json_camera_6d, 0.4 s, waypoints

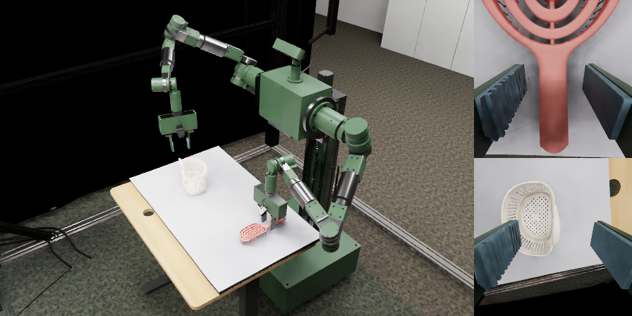R -243 -49 1942, 3 87 49, -94 19 -29, 65. L 128 264 1837, -1 82 57, -59 -46 66, 50. Camera 1291, 0 -83 -56
{"right": {"position": [-0.243, -0.049, 1.942], "rotation": [0.343, 0.448, -0.825, -0.939, 0.193, -0.285], "gripper": 0.065}, "left": {"position": [0.128, 0.264, 1.837], "rotation": [-0.806, 0.331, -0.492, -0.592, -0.459, 0.662], "gripper": 0.050}}

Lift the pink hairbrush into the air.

{"right": {"position": [-0.243, -0.049, 1.942], "rotation": [0.340, 0.448, -0.827, -0.940, 0.192, -0.283], "gripper": 0.065}, "left": {"position": [0.129, 0.271, 1.842], "rotation": [-0.803, 0.334, -0.494, -0.596, -0.456, 0.660], "gripper": 0.008}}
